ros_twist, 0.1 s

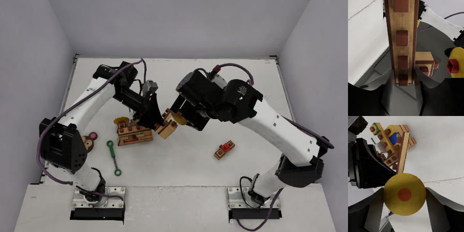R 188 -6 339, 52 28 -81, -36 -79 -50, 63. L 195 66 267, -29 -82 -49, 17 -55 82, 31. Camera -167 21 965, 49 -1 -87, 0 -100 1

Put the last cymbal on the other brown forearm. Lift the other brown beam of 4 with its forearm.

right_twist: {linear: {x: -0.008, y: 0.018, z: -0.029}, angular: {x: -0.03, y: 0.00, z: 0.00}}
right_gripper: {position: 0.023}
left_twist: {linear: {x: 0.000, y: 0.000, z: 0.000}, angular: {x: 0.00, y: -0.02, z: -0.02}}
left_gripper: {position: 0.000}
